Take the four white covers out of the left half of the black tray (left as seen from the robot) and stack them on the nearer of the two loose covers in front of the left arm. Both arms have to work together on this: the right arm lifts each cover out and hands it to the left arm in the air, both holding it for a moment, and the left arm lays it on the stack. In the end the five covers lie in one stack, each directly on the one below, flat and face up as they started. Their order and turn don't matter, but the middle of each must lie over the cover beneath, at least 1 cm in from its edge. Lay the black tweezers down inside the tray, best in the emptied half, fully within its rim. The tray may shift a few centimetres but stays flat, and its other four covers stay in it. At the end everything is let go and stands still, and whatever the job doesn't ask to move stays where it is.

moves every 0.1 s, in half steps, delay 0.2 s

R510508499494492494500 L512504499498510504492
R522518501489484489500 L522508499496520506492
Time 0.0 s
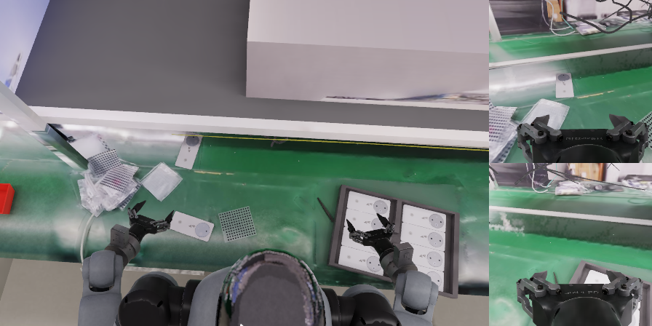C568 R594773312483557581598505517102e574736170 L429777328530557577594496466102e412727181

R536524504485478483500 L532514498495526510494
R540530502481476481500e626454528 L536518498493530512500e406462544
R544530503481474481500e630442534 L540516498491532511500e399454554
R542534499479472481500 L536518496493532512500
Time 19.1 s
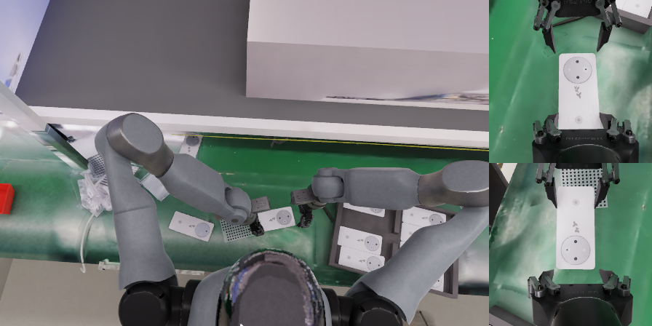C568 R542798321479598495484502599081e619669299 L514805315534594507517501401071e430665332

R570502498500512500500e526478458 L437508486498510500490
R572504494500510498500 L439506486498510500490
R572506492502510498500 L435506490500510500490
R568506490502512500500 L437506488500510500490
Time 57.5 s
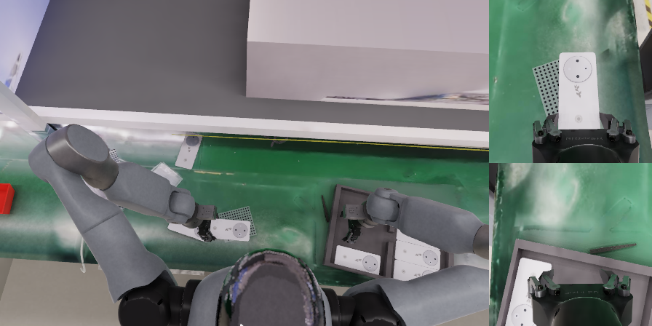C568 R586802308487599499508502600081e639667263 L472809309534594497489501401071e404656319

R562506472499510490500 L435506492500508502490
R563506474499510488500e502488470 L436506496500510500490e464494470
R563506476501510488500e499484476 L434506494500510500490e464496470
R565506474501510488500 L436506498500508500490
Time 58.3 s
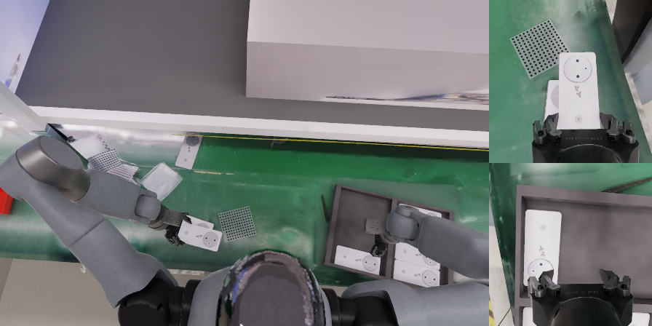C568 R609804297502600501521499598081e641664249 L447811306533594492474501404071e395651310

R541504485502506492500e491472515 L458506497500504500490e481500483
R525500488 L476502499e485502487
R522500493500504496500 L482500501500502500490
R522502493 L482500499
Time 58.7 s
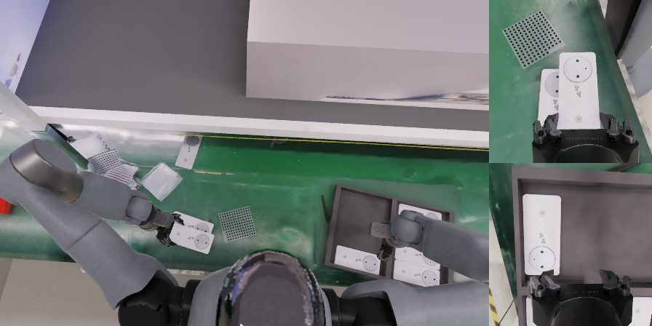C568 R616805294507600501525497597081e640661250 L439812305532594491470501405071e393651307

R522502493500504496500 L480502499500502500490
R520502495e493484518 L484502499500502500490
R516502497e491482523 L486502501
R515502491500502496500 L488502501500502500490
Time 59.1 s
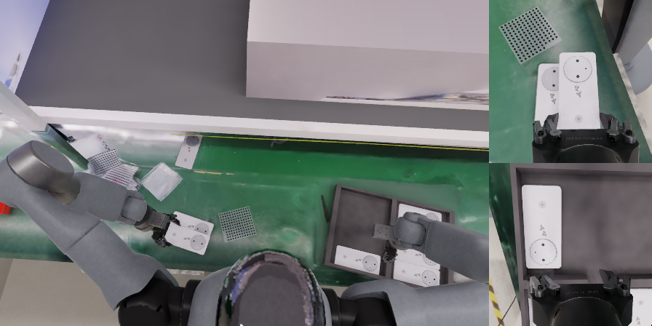C568 R620805293509600501527496596081e640659250 L436812305532594490468501405071e392650306

R513502491 L490500499
R510500493 L490500499
R512500497500502498500e493488518 L490502499500502500490
R510500499e493490518 L494502500
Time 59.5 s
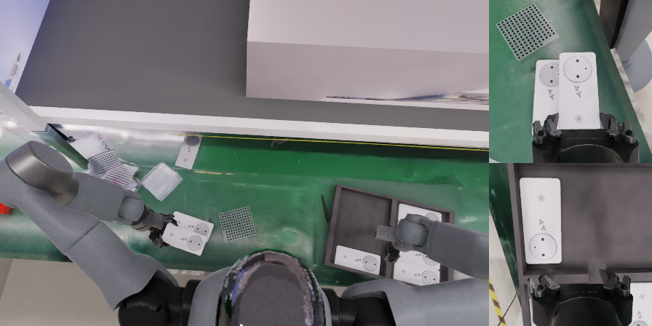C568 R622806292511599501528496596081e639657252 L434812305532594490467501406071e392650306

R504500500
hold
hold
hold
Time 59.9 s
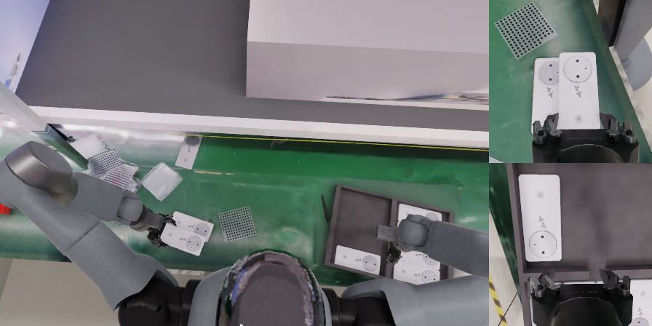C568 R623806291512599501529496596081e638656254 L432813305531594489466501406071e392650306

hold
R500526498502500506500 L505502512
R498552498503498514500 L509502523
R500546496501500510500 L516504537
R506528500 L519506543
R502512502 L517508543
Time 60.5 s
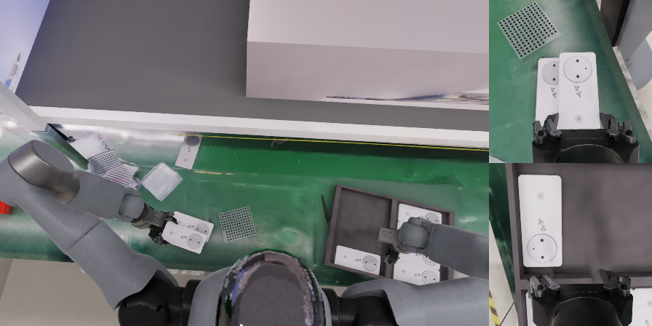C568 R623812291506600502528496596081e640660253 L434813307531594489466500406071e393651307

R502504498 L514508537
Re497494512 L512506527e498512504
Re495492514 L507510518e494514502
L505514512
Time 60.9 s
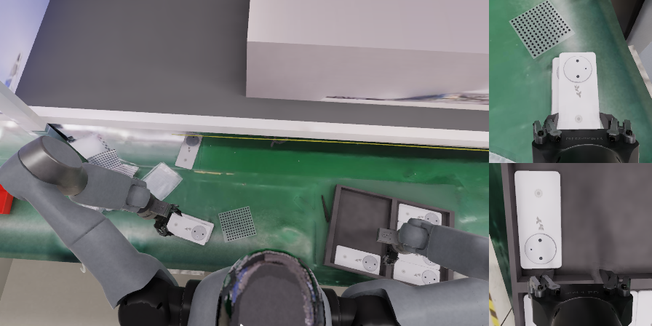C568 R623814291505600502529496596081e641663253 L436814314531594489466500406071e395653310

L502514508
L502512508
L502510508
L502508508
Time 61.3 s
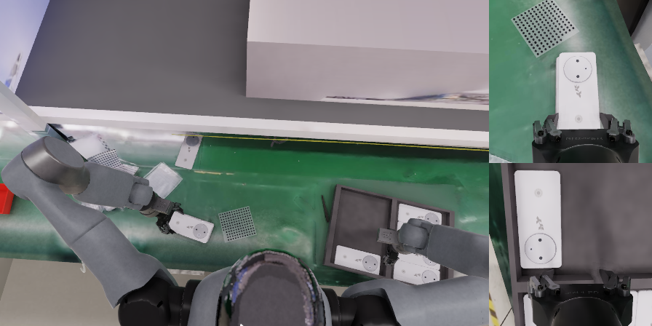C568 R623814291505600502529496596081e640663254 L438817316532594489466500406071e394656312

L500508506
Re495492514 L500510504
Re495492514 L502506502
hold
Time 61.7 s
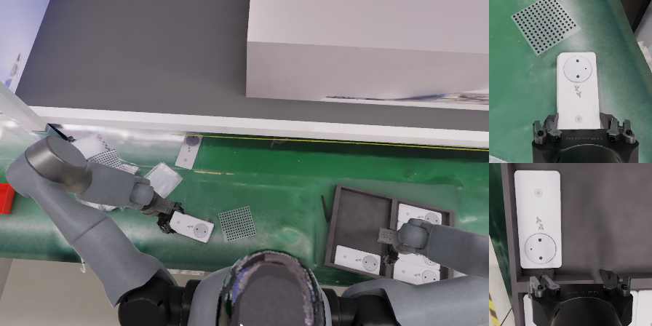C568 R623814291505600502529496596081e640662254 L438819317531594489466500406071e395658313

hold
hold
hold
hold
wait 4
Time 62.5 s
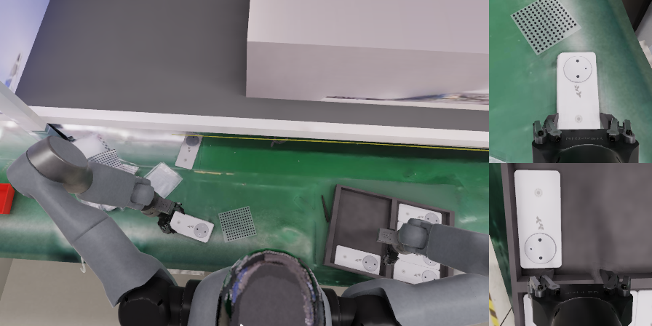C568 R623814291505600502529496596081e639662256 L438820317531594489466501406071e395658313

hold
R488500503502500502500 L498500500500498500523
R476498505502500506500 L498500500500498500523
R467498510502500508500 L498496500500500500518
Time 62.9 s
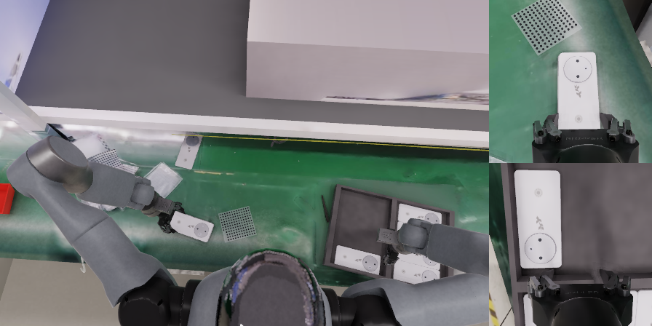C568 R623814291505600502529496596081e639662256 L438820318532594489466501406071e395658313

R459498511503500510500 L500490500500500500506
R480498507505498514500 L498476500
R494498502505498518500 L496466498
R508498500503500510500 L498476500
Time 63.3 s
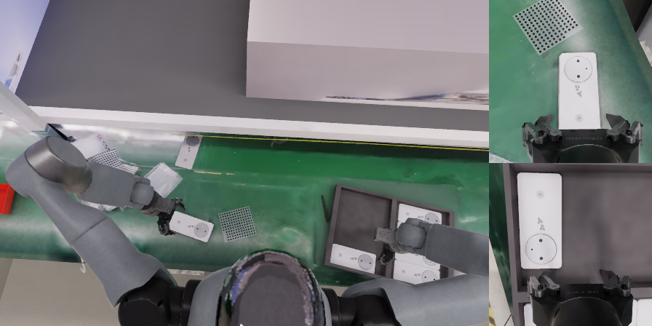C568 R619814292502600504529496596081e640662256 L438819318531594490466501406093e395658313

R508500502502500508500 L500482498
R502500502505500512500 L498480496
R506500502505500510500 L498480498
R506500504502500506500 L498484498
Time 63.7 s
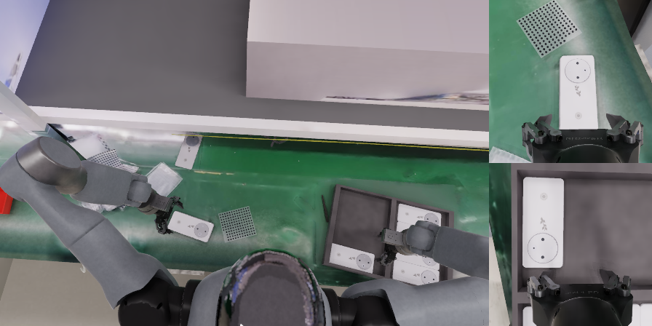C568 R618814292490599506528497596081e640661253 L437813318531594490466501406093e394653310

R504500504502500506500 L500488498
R502500504502500506500 L500488498
R504500502502500506500 L500488498
R504500504502500506500 L498488500e489494487
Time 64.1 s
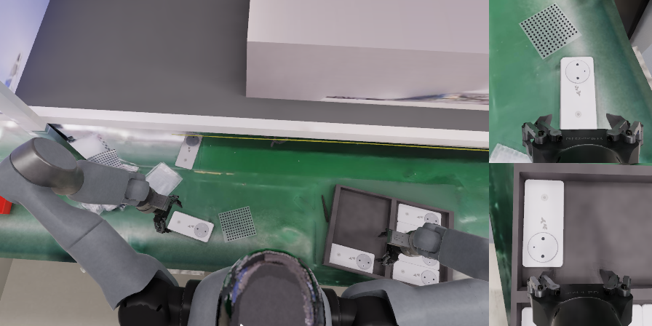C568 R619814292484598508528497596081e640661252 L437810318531594490466501406093e394650308

R504500504502500504500 L498490498e489496489
R504500504 L500496500
R504500502
R504500502
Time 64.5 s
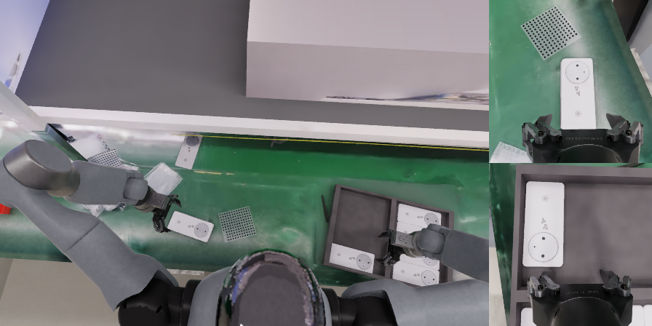C568 R619814292480598509528497596081e640661251 L436808318532594490467501406093e393649306

R504500504
R504500504
R504500502
R504500502
R504500502
R504500502
R504500502
R504500502
R504500502
R504500502
R500500504
R496500504
R492500506
R488500507
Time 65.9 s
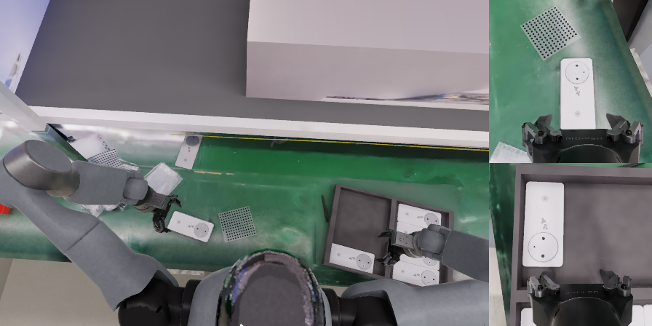C568 R619814292480598509529497596082e640662251 L436808318532594490467501406093e393649306

R489500509
R487498511
R487498519
R487496523
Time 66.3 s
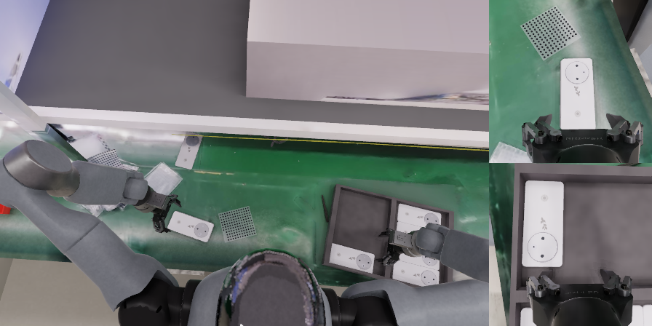C568 R619814292482598508528497596083e640662251 L436808318532594490467501406093e393649306

R488496527
R488494531504500504500
R488492535506500504507
R492492529
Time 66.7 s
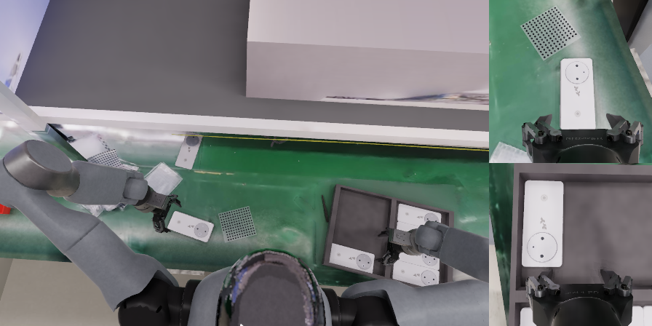C568 R618814293482598507528499596085e641663251 L436808318532594490467501406093e393649306

R493496512
R490498509
R490498505500500502514
R492498498
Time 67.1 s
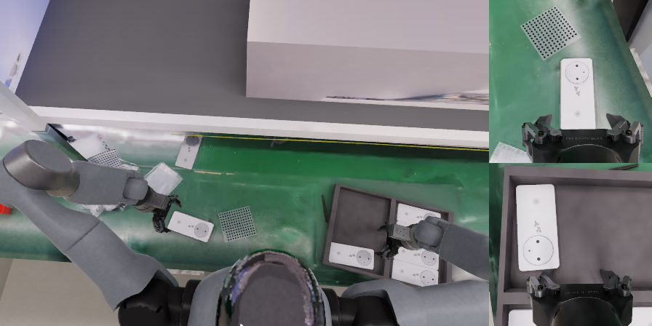C568 R618813298481598509528496596082e641663251 L436808318532594490467501406093e393649306

R492498498500500502496
R492498500500500502488
R492498500500500502490
R496500500
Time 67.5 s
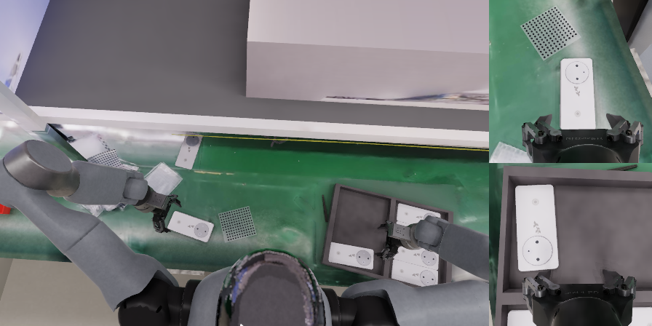C568 R618813298481598510528496596088e641664251 L436808318532594490467501406093e393649306

hold
hold
R506496498
R514494497
R502496472496498500500
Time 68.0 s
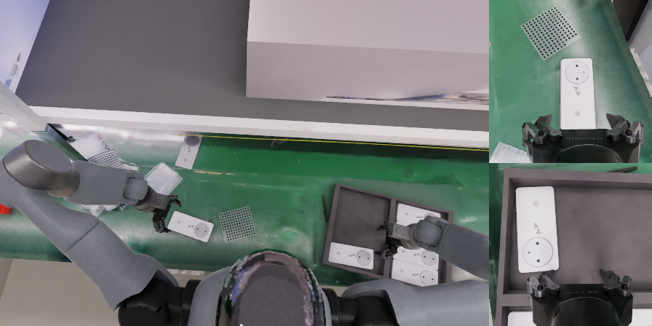C568 R617813298480598510528496596082e641663251 L436808318532594490467501406093e393649306

R485498449494494500500
R479500449496494500500
R481500457496494500500
R484498461496496500500
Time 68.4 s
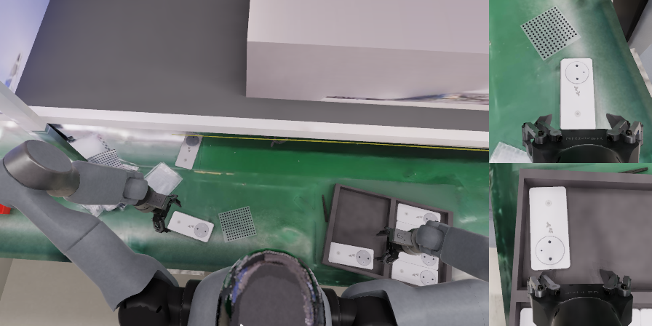C568 R617812293480598508527498596082e640661252 L436808318532594490467501406093e393649306

R486498467496496500500
R488500473
R491500479
R493500482498498500500
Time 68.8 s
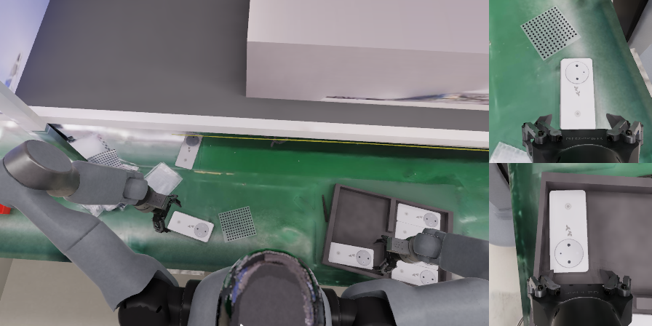C568 R613812285479598504523501597082e639658253 L436808318532594490467501406093e393649306

R494500492
R494502500
R490504501
R492504498
